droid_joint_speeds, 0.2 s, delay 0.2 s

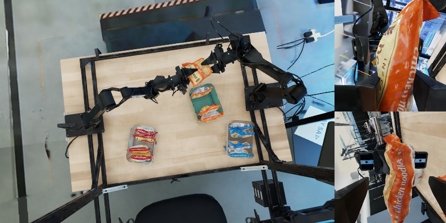R joints -56 70 43 -9 -64 71, 152 -166 249, -21 94 -25, -18 -29 -94, 79. L joints 15 123 69 63 2 75, 143 -121 231, 22 -96 15, -21 -20 -96, 28. Camera -209 74 1448, 15 -2 -99, -15 -99 0

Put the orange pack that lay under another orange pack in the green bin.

[0.04, 0.03, 0.01, 0.03, 0.03, 0.06, 0.51, 0.00, 0.00, 0.00, 0.00, 0.00, 0.00, 1.00]
